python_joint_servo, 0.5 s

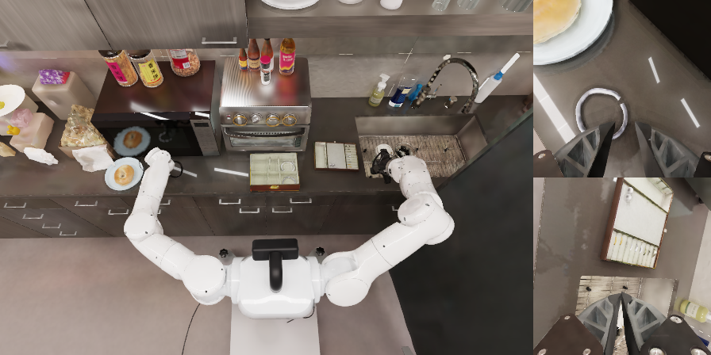R joints 57 -46 -104 -83 37 -24 13, 519 -464 133, 58 12 -81, 79 17 59, 0. L joints 11 -32 -1 -58 -144 28 61, 538 527 31, 26 31 -91, 78 -63 1, 20. Camera -128 20 1253, 47 0 -88, -1 -100 -1
right.servo_j([0.997, -0.796, -1.807, -1.444, 0.654, -0.418, 0.235])
right.gripper.move(0.000)
left.servo_j([0.191, -0.564, -0.009, -1.010, -2.517, 0.496, 1.059])
left.gripper.move(0.020)

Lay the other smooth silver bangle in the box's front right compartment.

left.servo_j([0.225, -0.600, 0.007, -0.936, -2.483, 0.511, 0.982])
left.gripper.move(0.018)
